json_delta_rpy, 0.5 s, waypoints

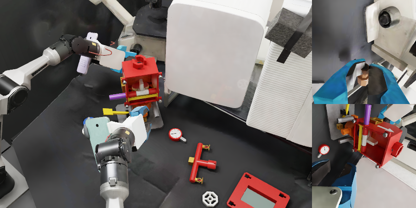R 335 -102 253, 74 33 -58, 36 54 76, 32. L 625 138 96, 70 -27 -66, 71 17 68, 11. Camera -191 -482 1119, 53 34 -78, 54 -84 0

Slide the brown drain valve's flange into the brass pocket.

{"right": {"grip": 0.25}, "left": {"position": {"x": -157.4, "y": 94.7, "z": 71.3}, "rotation": {"roll": 2.8, "pitch": 12.4, "yaw": 9.5}, "grip": 0.00}}
